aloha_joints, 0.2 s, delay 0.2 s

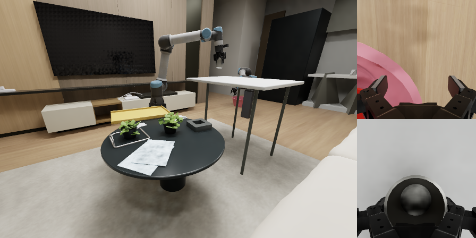R joints -135 -79 72 -92 -89 -41, 333 -323 864, 10 12 -99, 99 -7 9, 61. L joints -50 -16 73 -166 -67 -137, -689 1307 242, -50 -2 -87, -87 -1 50, 85. Camera 1373 -1480 838, -79 51 -34, 55 84 0
[-0.871, -0.284, 1.270, -2.892, -1.162, -2.389, 1.00, -2.360, -1.380, 1.255, -1.604, -1.556, -0.723, 0.71]

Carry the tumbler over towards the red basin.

[-0.871, -0.284, 1.270, -2.892, -1.162, -2.389, 1.00, -2.099, -1.152, 0.998, -1.619, -1.569, -0.468, 0.24]
